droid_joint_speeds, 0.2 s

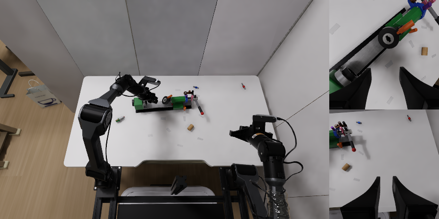R joints -4 31 -35 1 58 -1, 170 -315 255, 64 -2 -77, -5 -100 -2, 19. L joints -15 115 -80 -38 53 38, 385 94 132, 6 -52 -85, -53 -74 42, 45. Camera -126 32 1012, 46 0 -89, 0 -100 0

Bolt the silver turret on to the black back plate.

[0.00, 0.00, 0.00, 0.00, 0.00, 0.00, 0.81, 0.14, -0.20, 0.30, 0.17, -0.08, -1.11, 0.52]
